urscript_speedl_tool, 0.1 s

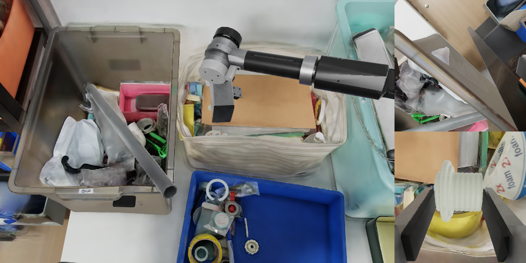R 52 745 475, -1 99 14, 5 14 -99, 30. L -459 618 310, -1 100 -2, -70 1 71, 82. Camera 998, 0 88 47, 100 0 0

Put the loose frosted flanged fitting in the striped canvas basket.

speedl(in_tool([0.103, -0.176, 0.287, 0.34, -0.02, 0.28]), a=5) # right
rq_move(198) # right
speedl(in_tool([0.000, 0.000, 0.000, 0.00, 0.00, 0.00]), a=5) # left
rq_move(0) # left
